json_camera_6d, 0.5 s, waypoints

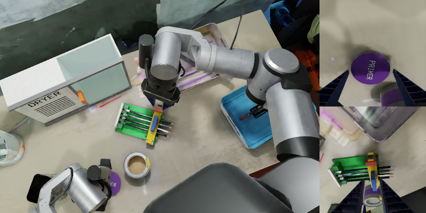R -3 -3 895, -6 40 91, 93 36 -9, 33. L -181 268 921, 0 24 97, 6 -97 24, 95. Camera 982, 0 -25 -97
{"right": {"position": [-0.003, -0.003, 0.895], "rotation": [0.364, -0.845, 0.392, 0.929, 0.357, -0.095], "gripper": 0.033}, "left": {"position": [-0.181, 0.268, 0.921], "rotation": [-0.998, -0.063, 0.014, 0.065, -0.969, 0.239], "gripper": 0.095}}

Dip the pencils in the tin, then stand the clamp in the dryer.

{"right": {"position": [-0.016, 0.038, 0.882], "rotation": [0.256, -0.861, 0.440, 0.965, 0.255, -0.064], "gripper": 0.032}, "left": {"position": [-0.181, 0.268, 0.921], "rotation": [-0.998, -0.063, 0.013, 0.065, -0.969, 0.240], "gripper": 0.095}}
